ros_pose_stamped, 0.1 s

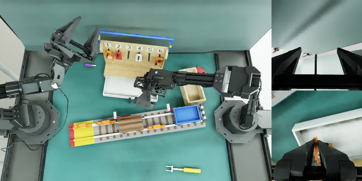R 137 -63 45, -1 -4 -100, 38 93 -4, 5. L 214 164 469, 76 -52 39, 1 62 79, 66. Camera -198 26 1035, 33 -2 -94, -1 -100 1
right_pose: {position: {x: 0.1371, y: -0.0633, z: 0.0445}, orientation: {x: -0.192, y: -0.981, z: 0.019, w: 0.001}}
right_gripper: {position: 0.0046}
left_pose: {position: {x: 0.2144, y: 0.1639, z: 0.4688}, orientation: {x: 0.400, y: 0.379, z: 0.180, w: 0.815}}
left_gripper: {position: 0.0658}

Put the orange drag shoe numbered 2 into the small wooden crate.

right_pose: {position: {x: 0.1395, y: -0.0573, z: 0.0758}, orientation: {x: -0.192, y: -0.981, z: 0.002, w: -0.002}}
right_gripper: {position: 0.0000}
left_pose: {position: {x: 0.2144, y: 0.1642, z: 0.4689}, orientation: {x: 0.400, y: 0.379, z: 0.180, w: 0.815}}
left_gripper: {position: 0.0671}
